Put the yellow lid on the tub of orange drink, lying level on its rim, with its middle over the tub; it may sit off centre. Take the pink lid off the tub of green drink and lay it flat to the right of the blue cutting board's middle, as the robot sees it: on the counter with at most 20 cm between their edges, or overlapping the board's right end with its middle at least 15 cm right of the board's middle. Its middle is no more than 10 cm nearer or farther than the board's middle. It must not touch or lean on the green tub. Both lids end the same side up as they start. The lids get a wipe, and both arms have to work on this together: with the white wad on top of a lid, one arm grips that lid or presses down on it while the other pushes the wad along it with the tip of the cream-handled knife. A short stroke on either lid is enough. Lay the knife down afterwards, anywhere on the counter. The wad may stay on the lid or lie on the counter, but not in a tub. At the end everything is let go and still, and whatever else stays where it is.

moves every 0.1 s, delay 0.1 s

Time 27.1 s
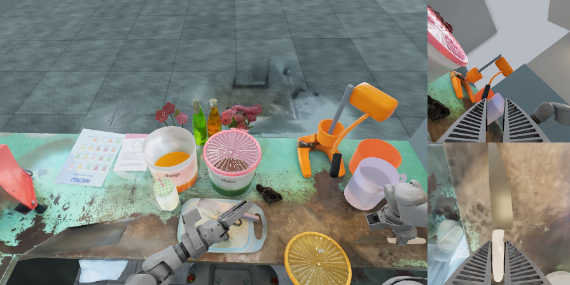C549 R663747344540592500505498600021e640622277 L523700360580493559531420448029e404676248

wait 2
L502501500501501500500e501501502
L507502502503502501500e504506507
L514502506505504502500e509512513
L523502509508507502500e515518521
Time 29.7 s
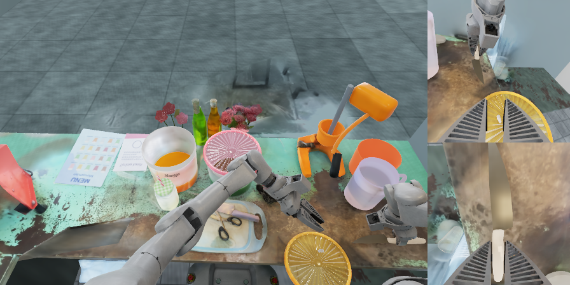C549 R663747344540592500505498600021e640622277 L588725350574554460468476408029e465662329

L501498499
L501498499
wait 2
L501500500504502500500e500499501
L503501500513508501500e502493504
L504504501525516503500e505485509
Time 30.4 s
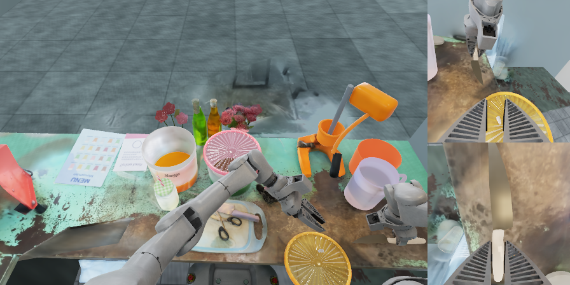C549 R663747344540592500505498600021e640622277 L588725349573555460464480409029e466661330

L504505501535524504500e507477513
L502506498540532504500e507471515
L496510494542538505500e508468515
L486517490542543506500e507467514
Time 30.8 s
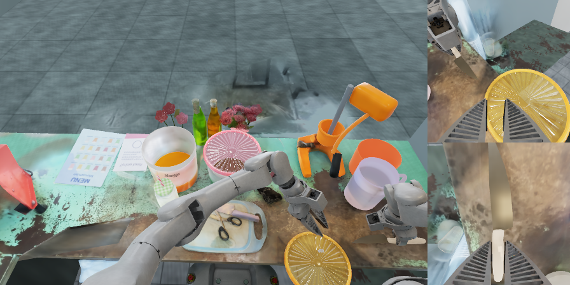C549 R663747344540592500505498600021e640622277 L589730347558574466437515424029e469654333

L474524486537545508500e505467512
L462529486531545510500e505468510
L453530489525542512500e504471508
L449528492519536512500e502476507
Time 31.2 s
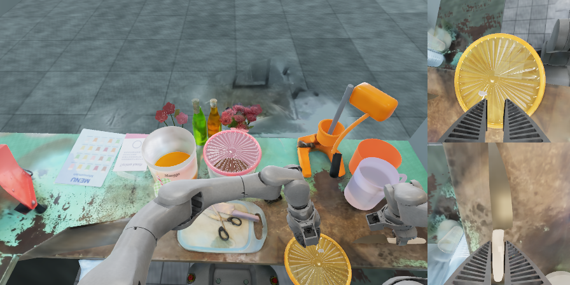C549 R663747344540592500505498600021e640622277 L576743340529594484404529499029e472641338

L455521496513527510500e499481505
L470512499507516506500e498488503
L488503501502506502500e498495502
L497500501
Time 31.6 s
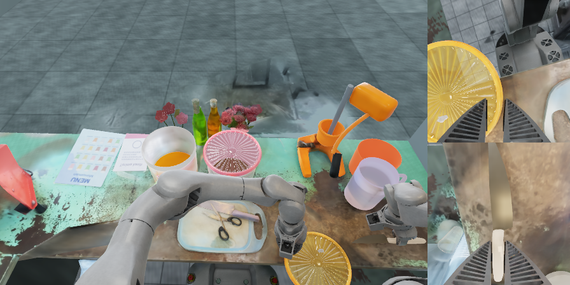C549 R663747344540592500505498600021e640622277 L561751339514599493407516535029e473634340

hold
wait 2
L499503501
L499505500
L499505499
